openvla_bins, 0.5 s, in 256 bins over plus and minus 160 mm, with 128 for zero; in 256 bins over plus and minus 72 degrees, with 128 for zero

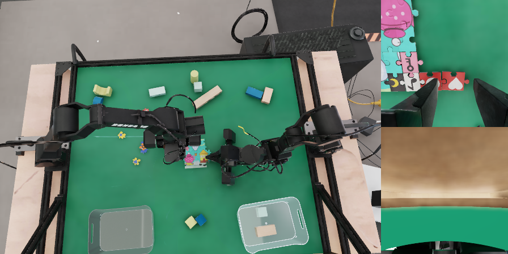R 65 108 971, -90 7 44, -7 95 -29, 0. L -59 54 982, 1 29 96, -100 5 -1, 33. Camera 971, -1 -29 -96

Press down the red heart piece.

128 129 128 128 128 128 0 131 127 126 128 128 128 0
